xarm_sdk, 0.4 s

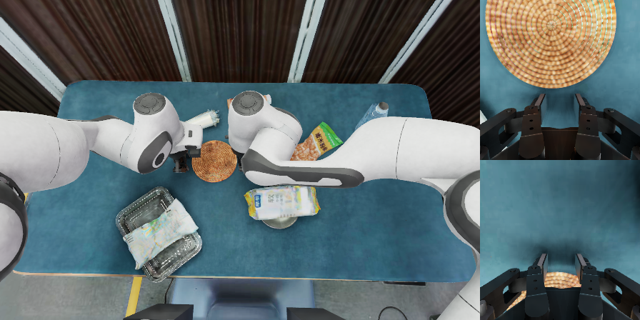R 536 2 20, -2 3 -100, -100 -4 2, 36. L 529 190 19, -2 -5 -100, -100 -3 2, 36. Camera 207 -3 843, 37 1 -93, 3 -100 -1
right.set_servo_cartesian([536.2, 1.9, 20.0, 179.1, 2.0, -87.8])
right.set_gripper_position(357)
left.set_servo_cartesian([528.9, 190.3, 19.3, 178.6, -2.6, -88.4])
left.set_gripper_position(358)

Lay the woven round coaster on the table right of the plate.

right.set_servo_cartesian([543.2, 2.3, 12.8, 180.0, 1.8, -88.8])
right.set_gripper_position(358)
left.set_servo_cartesian([536.6, 188.7, 12.4, 179.9, -2.4, -88.4])
